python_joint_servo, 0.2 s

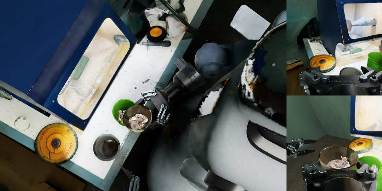R joints -91 63 12 121 21 -20 -33, 251 60 143, 37 88 -31, 78 -47 -41, 86. L joints 138 -40 -41 -126 -29 -22 -5, 253 246 151, 85 -36 -38, -39 -92 0, 103. Camera 150 200 1197, 12 -21 -97, -87 -49 0
right.servo_j([-1.594, 1.107, 0.203, 2.118, 0.366, -0.351, -0.575])
right.gripper.move(0.086)
left.servo_j([2.413, -0.707, -0.720, -2.206, -0.509, -0.380, -0.084])
left.gripper.move(0.103)

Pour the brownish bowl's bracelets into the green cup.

right.servo_j([-1.571, 1.129, 0.200, 2.104, 0.424, -0.421, -0.593])
right.gripper.move(0.046)
